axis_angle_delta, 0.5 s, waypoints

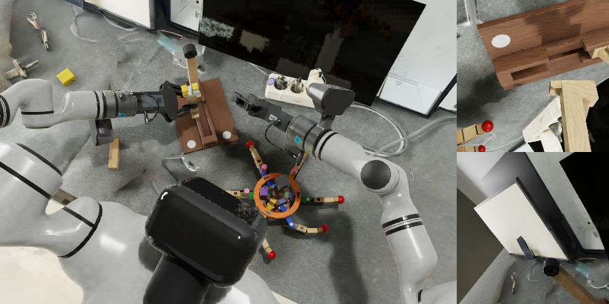R 393 127 242, 23 90 -38, 60 -43 -67, 42. L 364 253 162, 69 -56 -46, 71 65 27, 20. Camera 2 -65 1013, 32 19 -93, 51 -86 0

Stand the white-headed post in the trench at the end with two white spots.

right position: 0.0 0.0 0.0; gripper: 4.3
left position: 0.4 -1.2 -1.4; rotation: -0.90 0.36 0.25 17.7; gripper: 0.0
